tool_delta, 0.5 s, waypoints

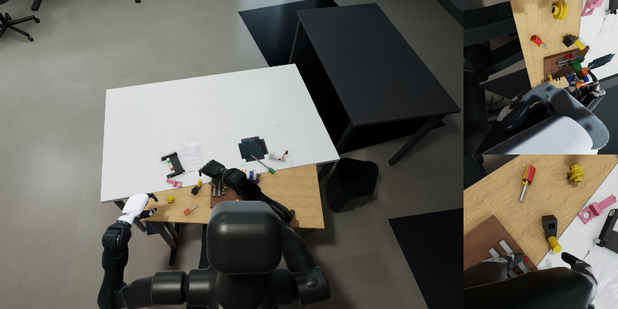R -121 1148 571, -32 94 -11, -76 -19 62, 46, tips -23 98 166, -25 164 181, -27 98 112, -47 103 114, -64 103 107. L -313 1077 416, 72 68 16, 5 -28 96, 25, tips 47 110 158, 49 160 162, 42 111 103, 62 113 95, 77 117 89. Camera 1272, 0 85 52, 100 0 0

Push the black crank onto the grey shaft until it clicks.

R510523603525485487497t500500500i500500500m500500500 L500500500500500500505i500500500
